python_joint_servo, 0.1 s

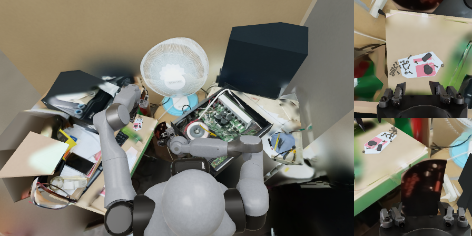R joints -5 69 -63 91 98 -19 47, 522 84 -12, 55 28 -78, 42 -91 -3, 70. L joints 142 79 -49 -47 -51 -3 52, 650 270 42, 5 14 -99, -95 32 0, 48. Camera -103 39 1257, 52 -4 -85, -8 -100 -1
right.servo_j([-0.079, 1.204, -1.103, 1.590, 1.711, -0.340, 0.829])
right.gripper.move(0.070)
left.servo_j([2.482, 1.377, -0.851, -0.818, -0.892, -0.061, 0.900])
left.gripper.move(0.048)

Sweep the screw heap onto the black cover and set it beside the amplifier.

right.servo_j([-0.077, 1.209, -1.102, 1.586, 1.712, -0.342, 0.830])
right.gripper.move(0.055)
left.servo_j([2.513, 1.362, -0.891, -0.785, -0.856, -0.056, 0.914])
left.gripper.move(0.047)
